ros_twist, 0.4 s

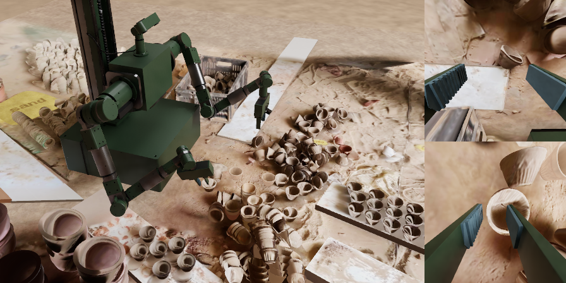R 326 -100 49, 16 42 -89, 93 22 28, 34. L 475 395 128, 0 0 -100, -2 -100 0, 86. Camera 873 -1470 1294, -28 78 -56, 94 34 0

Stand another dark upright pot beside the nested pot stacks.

right_twist: {linear: {x: 0.133, y: 0.034, z: 0.094}, angular: {x: 0.09, y: 0.17, z: -0.46}}
right_gripper: {position: 0.034}
left_twist: {linear: {x: 0.000, y: 0.000, z: 0.000}, angular: {x: 0.00, y: 0.00, z: 0.00}}
left_gripper: {position: 0.086}
